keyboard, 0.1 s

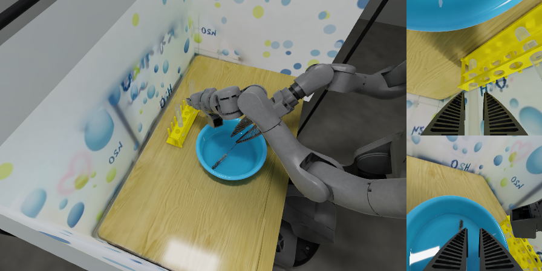R 118 726 433, -74 58 -34, -65 -46 61, 23. L -45 742 630, -36 68 64, -89 -4 -46, 37. Camera 861, 0 85 52, 100 1 0

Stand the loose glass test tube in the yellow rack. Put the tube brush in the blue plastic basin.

L> d1 r2 s3
